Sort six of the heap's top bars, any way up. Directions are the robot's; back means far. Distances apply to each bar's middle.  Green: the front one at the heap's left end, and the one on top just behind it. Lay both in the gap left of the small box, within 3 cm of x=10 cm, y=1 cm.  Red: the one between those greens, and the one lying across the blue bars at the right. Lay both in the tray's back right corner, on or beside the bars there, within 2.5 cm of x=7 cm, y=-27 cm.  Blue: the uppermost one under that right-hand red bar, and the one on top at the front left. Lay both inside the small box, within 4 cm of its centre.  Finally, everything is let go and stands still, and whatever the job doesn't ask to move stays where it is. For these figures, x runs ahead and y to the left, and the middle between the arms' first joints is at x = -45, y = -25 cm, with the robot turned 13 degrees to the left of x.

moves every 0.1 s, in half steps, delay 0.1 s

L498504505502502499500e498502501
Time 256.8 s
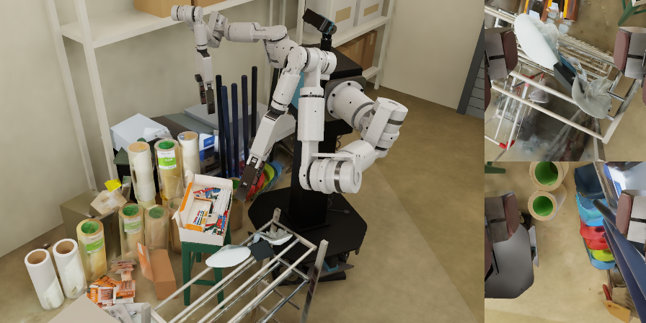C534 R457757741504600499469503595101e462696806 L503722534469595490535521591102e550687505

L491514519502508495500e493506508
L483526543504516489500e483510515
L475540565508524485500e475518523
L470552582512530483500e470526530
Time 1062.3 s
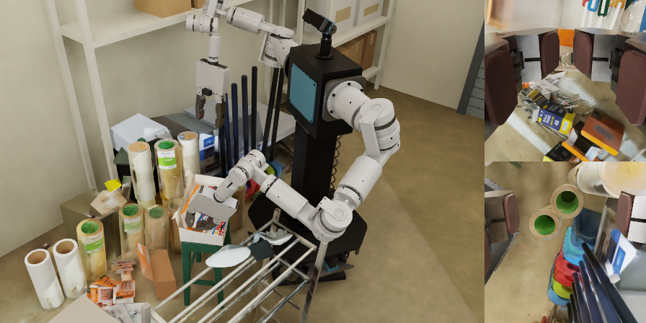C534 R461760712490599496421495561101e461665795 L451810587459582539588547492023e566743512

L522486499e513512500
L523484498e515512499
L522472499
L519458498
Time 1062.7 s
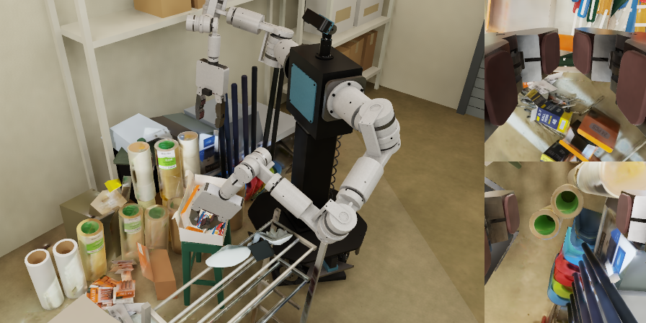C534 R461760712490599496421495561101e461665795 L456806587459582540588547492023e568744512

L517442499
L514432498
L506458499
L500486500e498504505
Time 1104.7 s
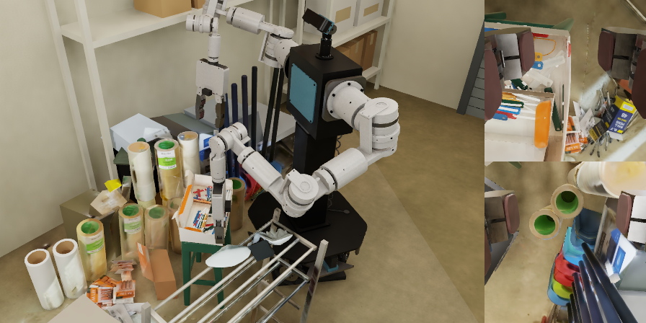C534 R461760712490599496421495561101e461665795 L477814581501599511493511401073e542731529

hold
hold
hold
hold
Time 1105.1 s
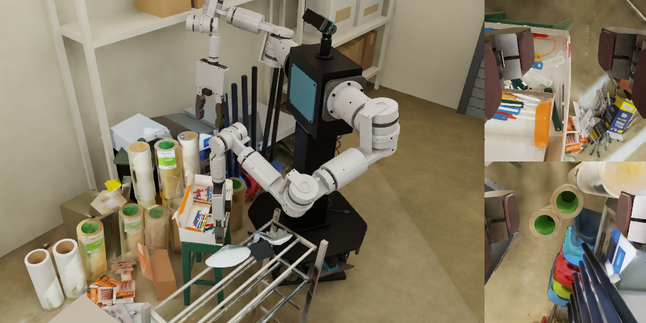C534 R461760712490599496421495561101e461665795 L477814581501599511493511401072e542731529

hold
hold
hold
hold
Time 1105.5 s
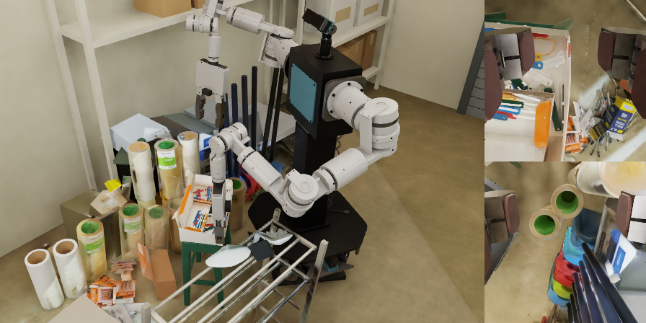C534 R461760712490599496421495561101e461665795 L477814581501599511493511401070e542731529

hold
hold
hold
hold
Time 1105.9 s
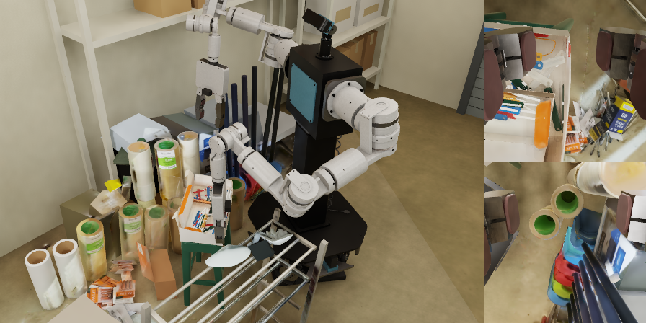C534 R461760712490599496421495561101e461665795 L477814581501599511493511401069e542731529

hold
hold
hold
hold
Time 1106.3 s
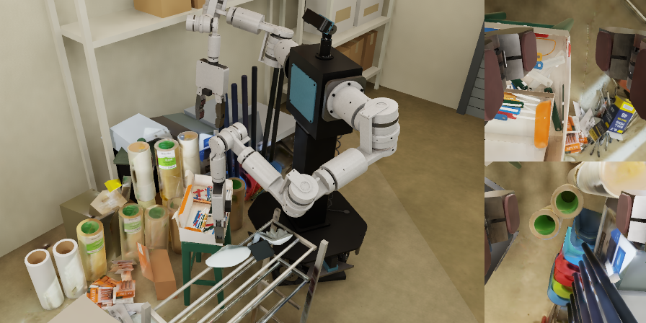C534 R461760712490599496421495561101e461665795 L477814581501599511493511401070e542731529

hold
hold
hold
hold
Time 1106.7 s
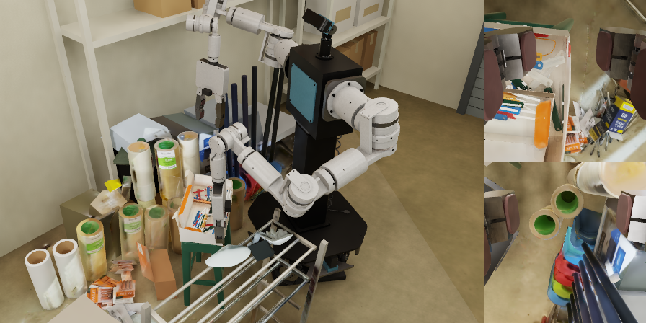C534 R461760712490599496421495561101e461665795 L477814581501599511493511401071e542731529

hold
hold
hold
hold
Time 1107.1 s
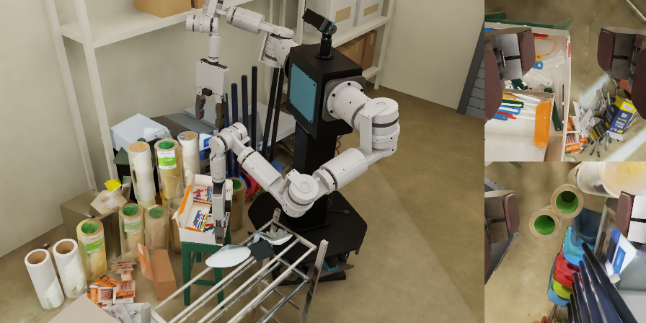C534 R461760712490599496421495561101e461665795 L477814581501599511493511401073e542731529

hold
hold
hold
hold
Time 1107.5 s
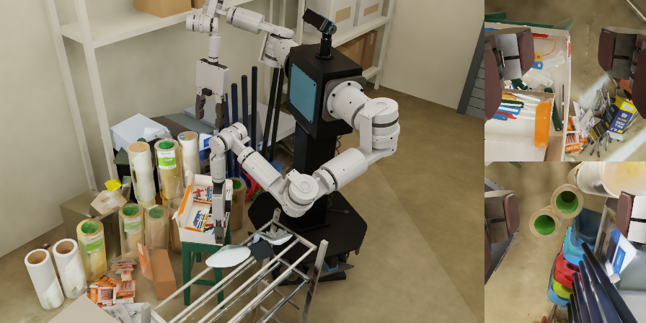C534 R461760712490599496421495561101e461665795 L477814581501599511493511401073e542731529

hold
hold
hold
hold
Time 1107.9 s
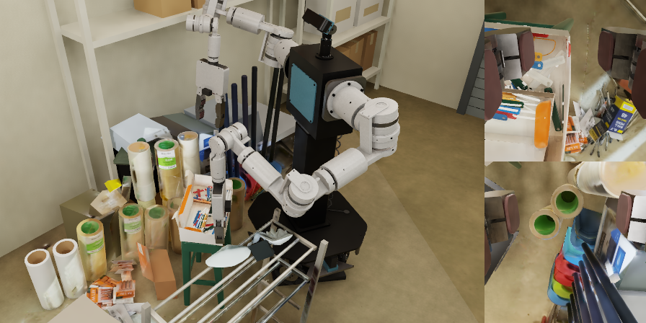C534 R461760712490599496421495561101e461665795 L477814581501599511493511401071e542731529

hold
hold
hold
hold
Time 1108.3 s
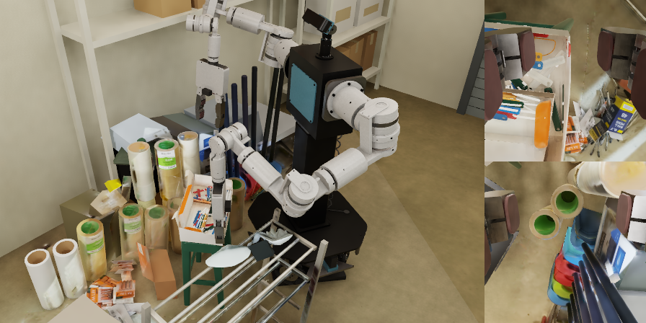C534 R461760712490599496421495561101e461665795 L477814581501599511493511401070e542731529

hold
hold
L500502500500500500460
L500502500500500500460
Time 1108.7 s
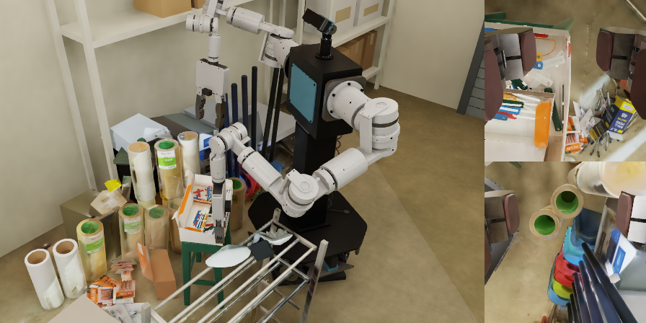C534 R461760712490599496421495561101e461665795 L477814581501599511493511401044e542731529

L502504499500500500492
L502504499502500499481e503524521
Le501524522
L503504505
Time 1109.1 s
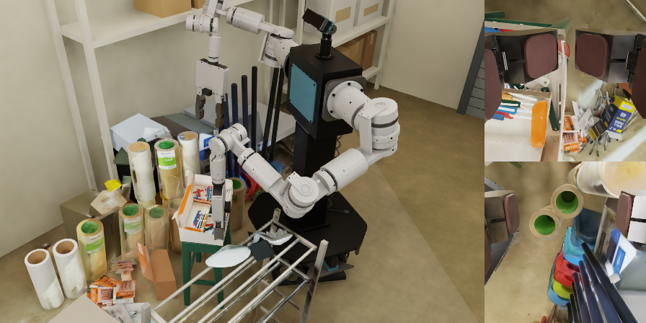C534 R461760712490599496421495561101e461665795 L477815580501599512494512401009e543733530

L500502500500500500506
hold
hold
L500500500500500500506
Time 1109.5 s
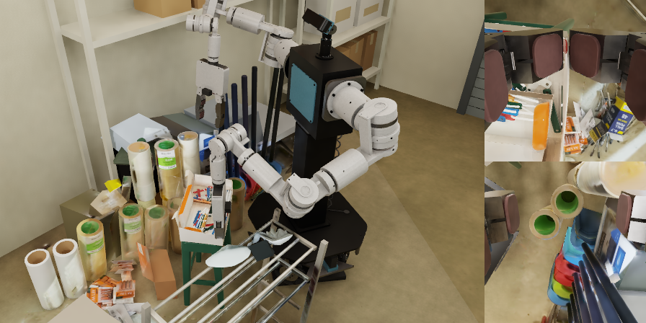C534 R461760712490599496421495561101e461665795 L478815580501599512494512401011e543734531

hold
hold
hold
L500500500500500500507
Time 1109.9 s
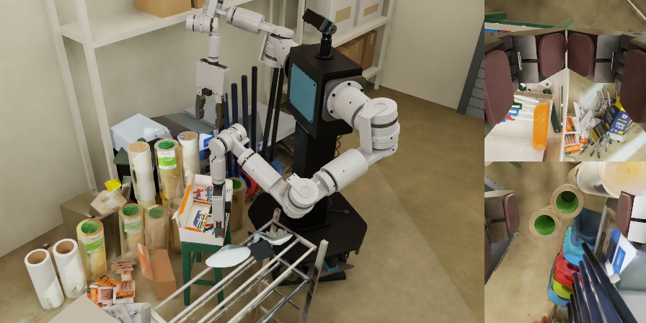C534 R461760712490599496421495561101e461665795 L478815580501599512494512401012e543734531

hold
hold
hold
L500500500500500500507
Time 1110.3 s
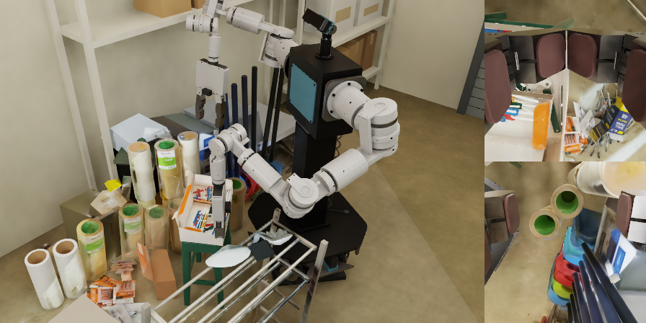C534 R461760712490599496421495561101e461665795 L478815580501599512494512401011e543734531

hold
hold
hold
hold
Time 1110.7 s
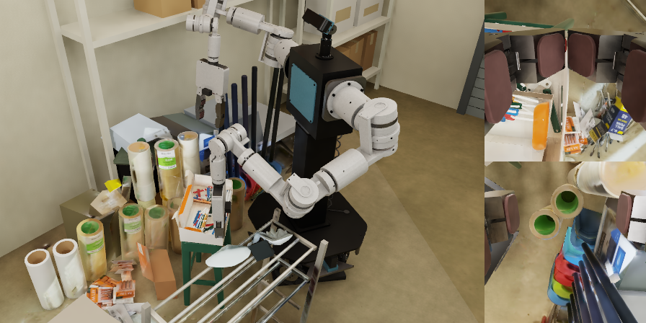C534 R461760712490599496421495561101e461665795 L478815580501599512494512401011e543734531

L500500500500500500506
hold
hold
hold
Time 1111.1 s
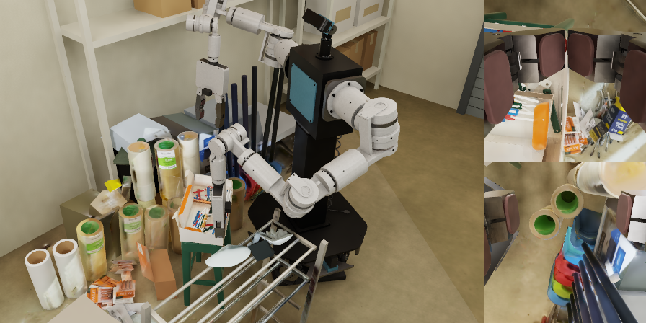C534 R461760712490599496421495561101e461665795 L478815580501599512494512401012e543734531

hold
hold
hold
hold
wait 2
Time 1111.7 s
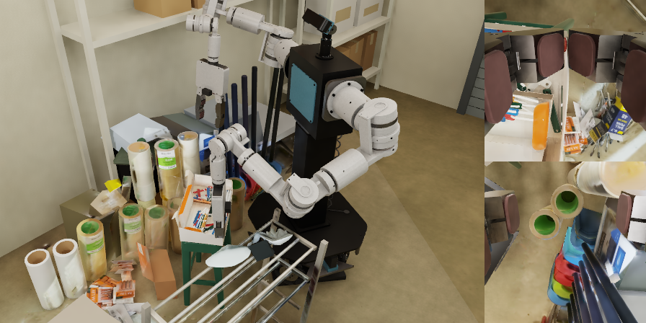C534 R461760712490599496421495561101e461665795 L478815580501599512494512401012e543734531

hold
hold
hold
hold
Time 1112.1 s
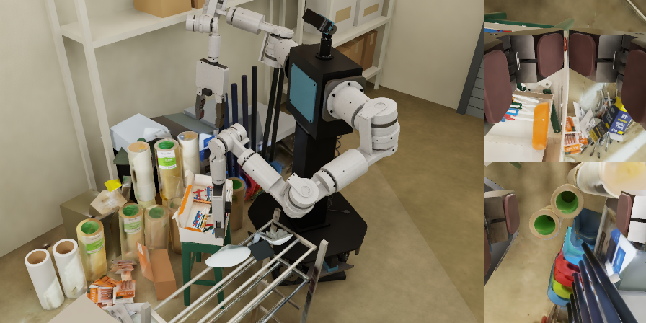C534 R461760712490599496421495561101e461665795 L478815580501599512494512401012e543734531

hold
hold
hold
hold
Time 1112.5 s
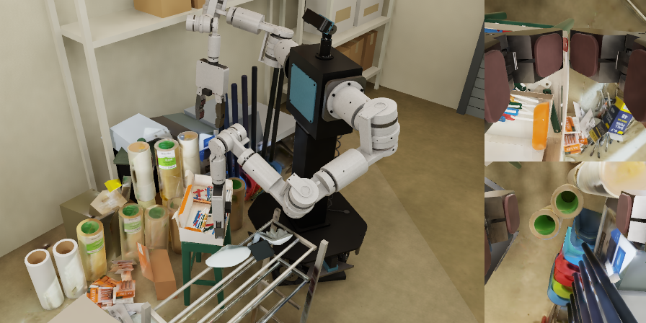C534 R461760712490599496421495561101e461665795 L478815580501599512494512401011e543734531

hold
L500500500500500500505
hold
hold
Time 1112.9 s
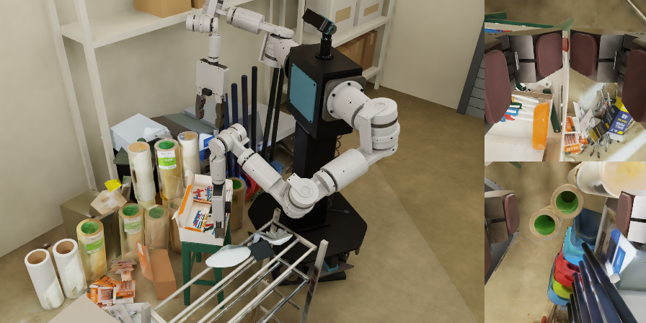C534 R461760712490599496421495561101e461665795 L478815580501599512494512401013e543734531

hold
L500500500500500500506
hold
hold
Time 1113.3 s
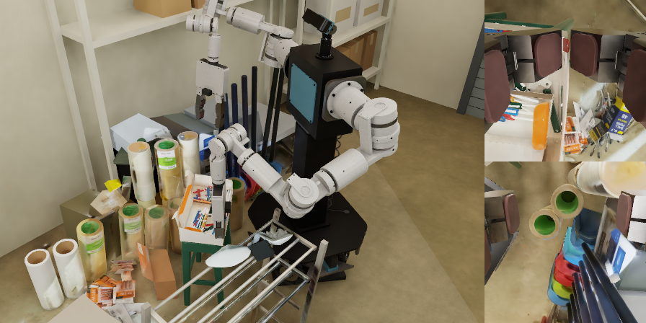C534 R461760712490599496421495561101e461665795 L478815580501599512494512401013e543734531

hold
hold
L500500500500500500507
hold
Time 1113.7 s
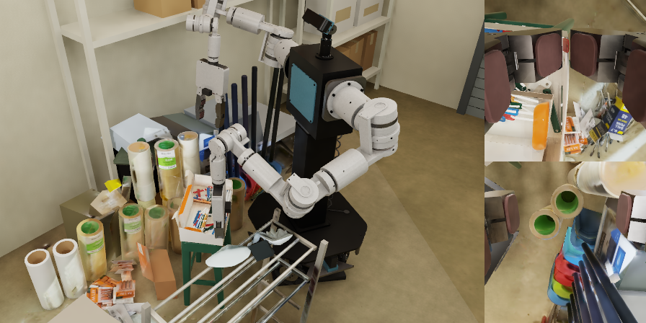C534 R461760712490599496421495561101e461665795 L478815580501599512494512401014e543734531

hold
hold
hold
L500500500500500500506
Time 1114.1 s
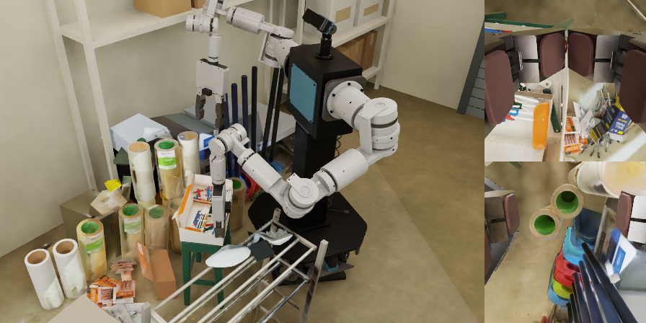C534 R461760712490599496421495561101e461665795 L478815580501599512494512401013e543734531

hold
hold
hold
hold
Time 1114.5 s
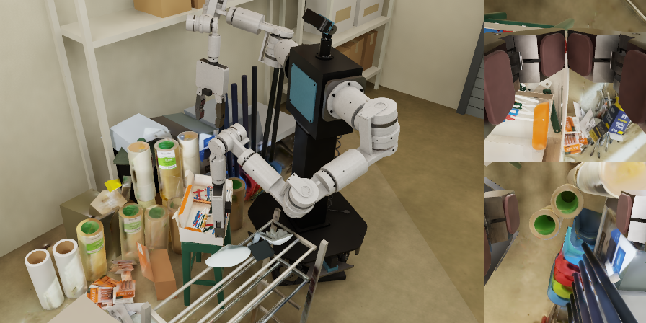C534 R461760712490599496421495561101e461665795 L478815580501599512494512401013e543734531

hold
L499496503
L499492503
L499492503
L500494500e496508515
Le498510514
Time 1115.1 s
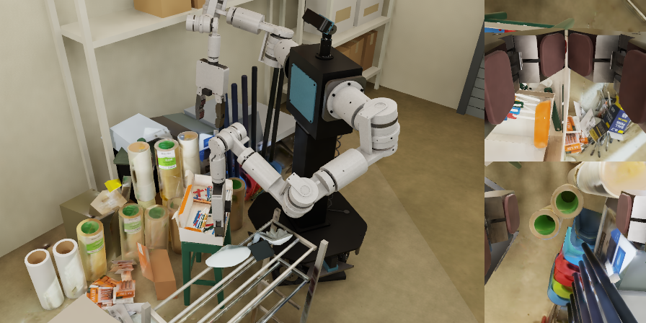C534 R461760712490599496421495561101e461665795 L477814580501599512493512401013e543734531

hold
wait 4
L498494501
L498490501
L496478502
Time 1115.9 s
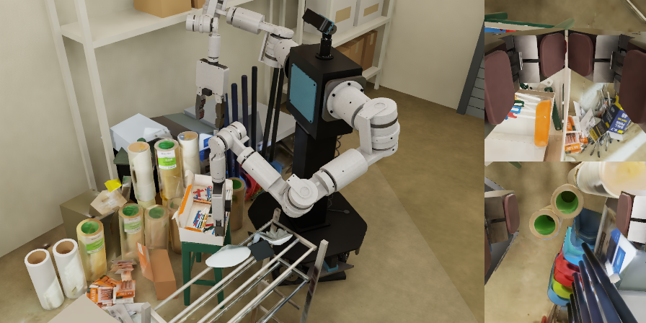C534 R461760712490599496421495561101e461665795 L477814581501599512494512401013e542735533

L496468500
L496478500
L498494501
hold
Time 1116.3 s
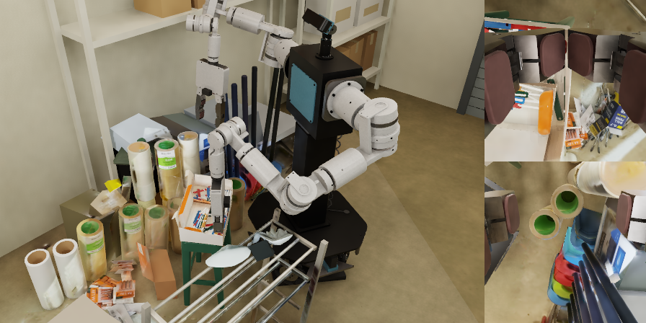C534 R461760712490599496421495561101e461665795 L476809581501599512493512401013e541732533

hold
L495470513504500500500
L492440526511500499500
L486436546516500501500
L481448559519498502500
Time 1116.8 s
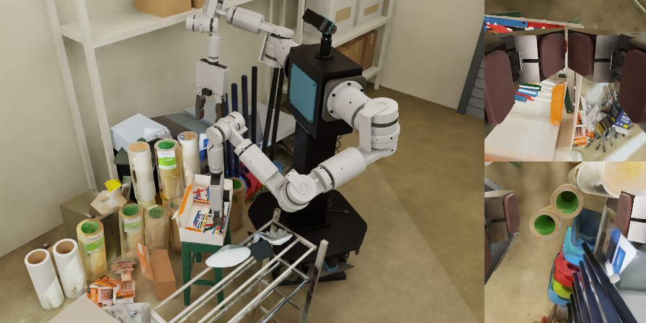C534 R461760712490599496421495561101e461665795 L476802585501599517493517402013e539730533

L481450568520498504500
L485448571520498504500
L486448573519498507500
L485448576517496508500
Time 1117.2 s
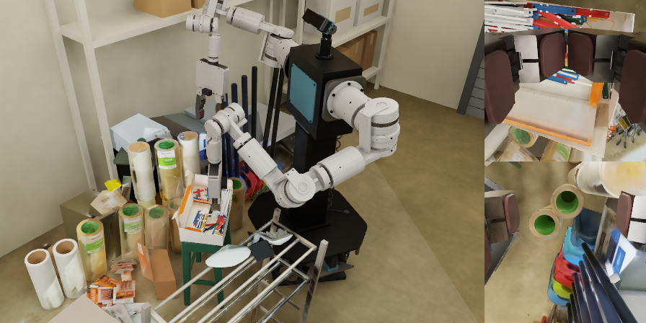C534 R461760712490599496421495561101e461665795 L473791599498595531495531405013e537728536

L485438576517496508500
L483426577517496508500
L490456544509498505500
L497486512
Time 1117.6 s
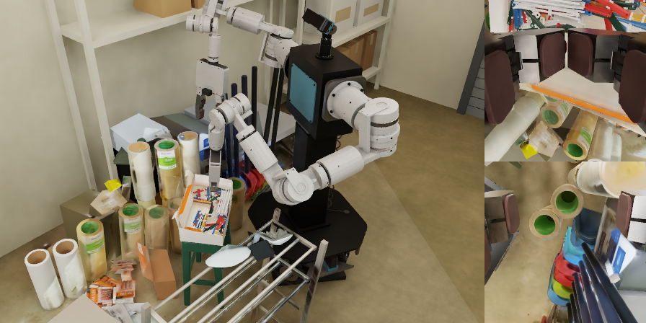C534 R461760712490599496421495561101e461665795 L469778614493591541496541409013e535727539

hold
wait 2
L495510513502500499500e502506504
L481532549508500498500e501516517
L464564588514500498500e501528530
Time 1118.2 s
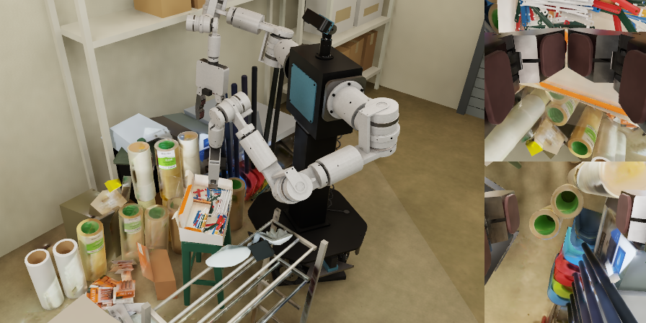C534 R461760712490599496421495561101e461665795 L468779617492590543495543410013e535728540

L451592613517500499500e501536544
L444610617518498500500e504540551
L444618606514498502500e505540553
L449614585509496505500e504534551
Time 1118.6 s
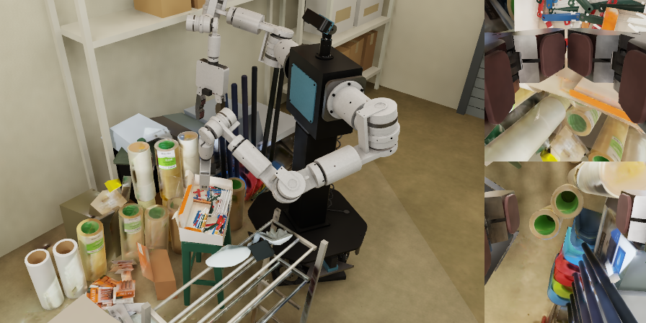C534 R461760712490599496421495561101e461665795 L456797640491584554496554416013e535734549

L459594563506496504500e506528541
L478560537e504516527
L493524514e502506510
L499504503
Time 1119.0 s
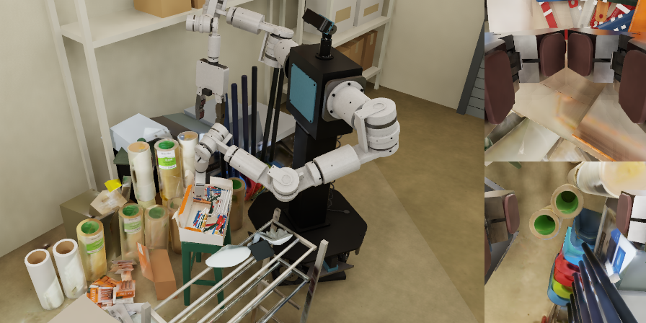C534 R461760712490599496421495561101e461665795 L449814650489582557496557418013e536739556

hold
hold
hold
hold
L500502500501500502512
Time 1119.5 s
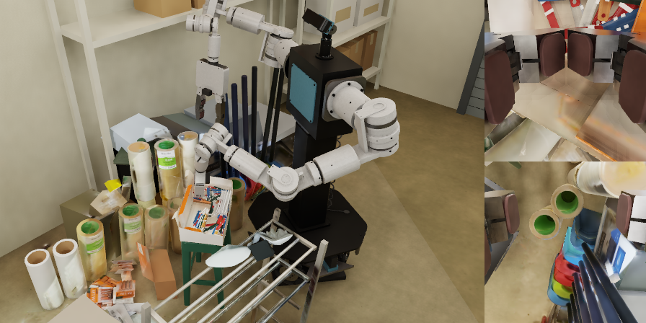C534 R461760712490599496421495561101e461665795 L449814651488582557496557418013e536739557

L500504500501500502512
L502508495
L500512491
L503504488
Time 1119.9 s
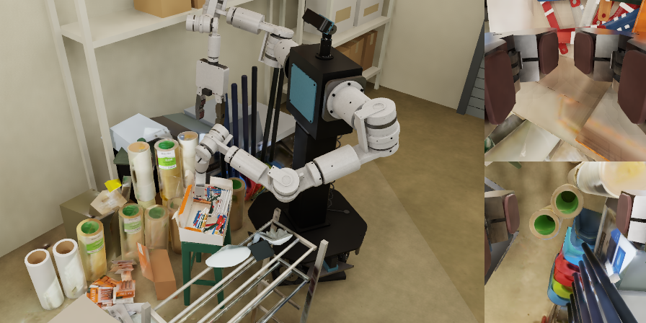C534 R461760712490599496421495561101e461665795 L449815651488581557496557418022e536740556

L505494487
L507476488
L508460489e501498493
L515444491e501498488
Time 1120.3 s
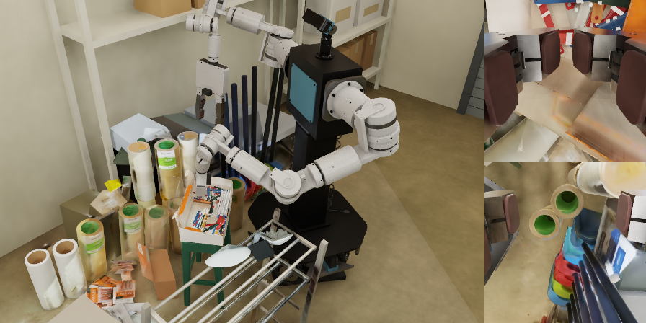C534 R461760712490599496421495561101e461665795 L450812648488581557496557418022e537740554

L524434491
L531436490491500500500
L535438490484498499500
L535446495477500498500
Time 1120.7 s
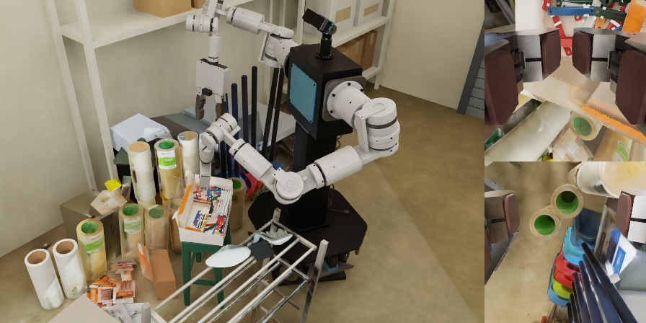C534 R461760712490599496421495561101e461665795 L456800645489584553497554416022e536737552

L532458494473500495500
L516476497483500497500
L501490502
hold
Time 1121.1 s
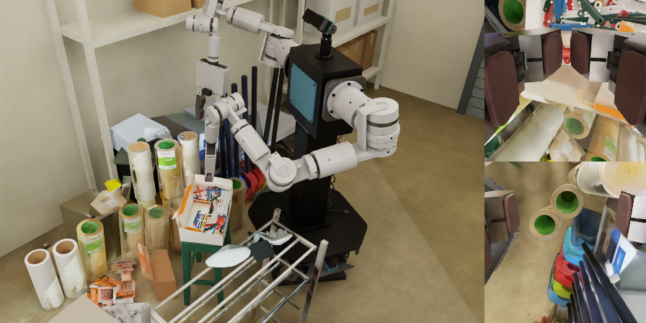C534 R461760712490599496421495561101e461665795 L462792646491590542499542409022e530729557

hold
hold
hold
hold
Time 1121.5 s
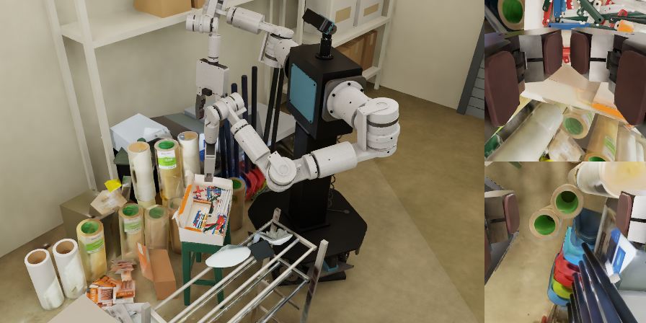C534 R461760712490599496421495561101e461665795 L461792645491590542499542409022e530728557

hold
hold
hold
hold
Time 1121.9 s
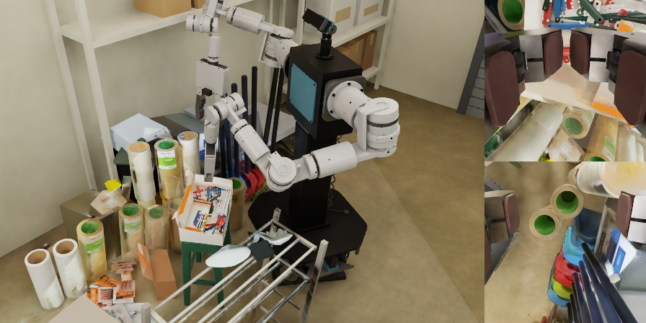C534 R461760712490599496421495561101e461665795 L461792645491590542499542409022e530728557

hold
hold
hold
hold
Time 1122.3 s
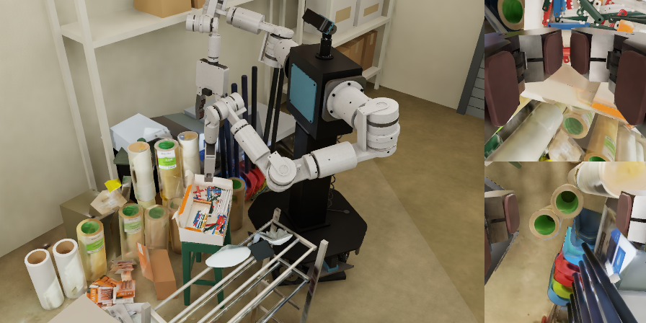C534 R461760712490599496421495561101e461665795 L461792645491590542499542409023e530728557

hold
hold
hold
hold
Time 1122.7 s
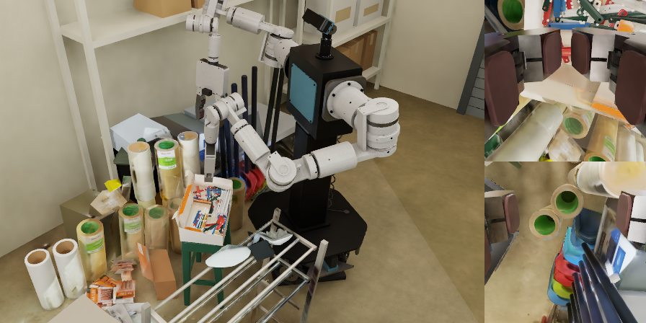C534 R461760712490599496421495561101e461665795 L461792645491590542499542409023e530728557

hold
hold
hold
hold
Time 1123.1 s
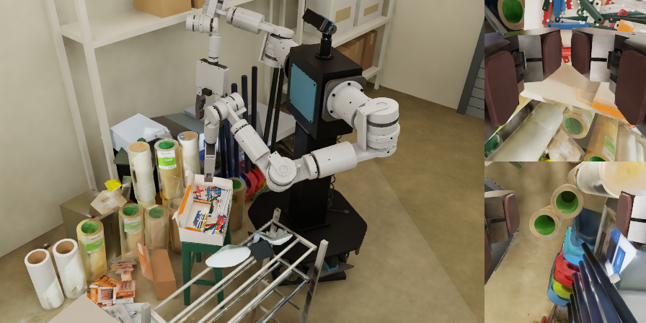C534 R461760712490599496421495561101e461665795 L461792645491590542499542409023e530728557

hold
hold
hold
hold
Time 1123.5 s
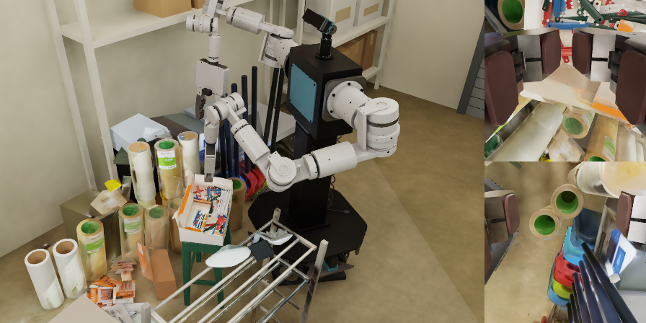C534 R461760712490599496421495561101e461665795 L461792645491590542499542409024e530728557

hold
hold
hold
hold
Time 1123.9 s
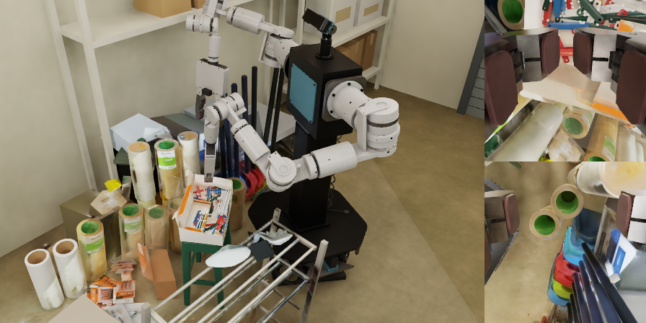C534 R461760712490599496421495561101e461665795 L461792645491590542499542409024e530728557

hold
hold
hold
hold
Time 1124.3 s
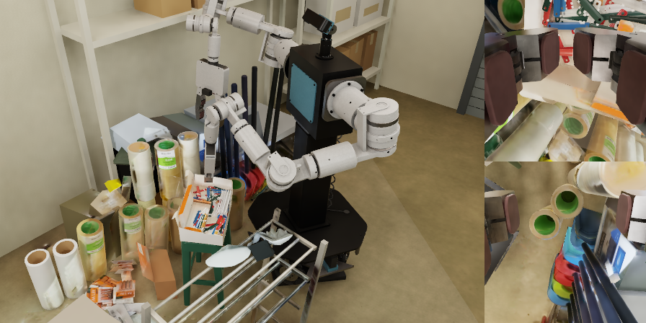C534 R461760712490599496421495561101e461665795 L461792645491590542499542409024e530728557

hold
hold
hold
hold
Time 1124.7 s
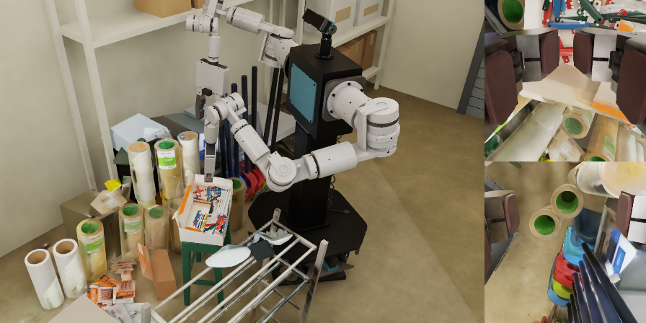C534 R461760712490599496421495561101e461665795 L461792645491590542499542409024e530728557

hold
hold
hold
hold
